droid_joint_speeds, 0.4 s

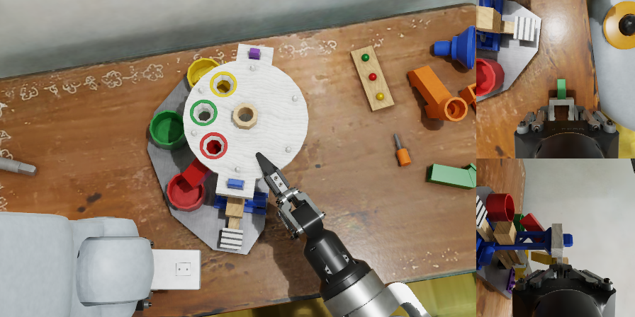R joints -56 42 -30 109 -51 -20 19, 475 -21 140, 83 55 -1, 1 0 100, 8. L joints -53 -76 128 -116 -86 28 5, 331 145 16, 0 4 -100, -100 0 0, 41. Camera 308 -7 864, 23 2 -97, 0 -100 -2

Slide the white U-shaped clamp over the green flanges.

[0.00, 0.00, 0.01, 0.01, 0.00, -0.01, 0.00, 0.76, 0.00, 0.00, 0.00, -0.01, 0.00, 0.00, 0.00, 0.43]
